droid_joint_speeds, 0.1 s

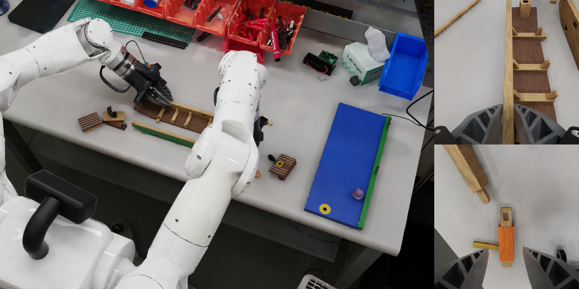R joints 31 -86 -66 -57 66 38 78, 488 -175 54, -17 -17 -97, 95 -30 -11, 32. L joints -6 -48 26 -59 -65 3 -63, 554 127 34, 10 -70 -70, -99 -15 0, 9. Camera -101 -397 1181, 45 24 -86, 48 -88 0

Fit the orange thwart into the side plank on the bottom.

[0.01, 0.02, 0.01, -0.05, 0.02, 0.01, -0.04, 0.63, 0.00, 0.00, 0.00, 0.00, 0.00, 0.00, 0.00, 1.00]
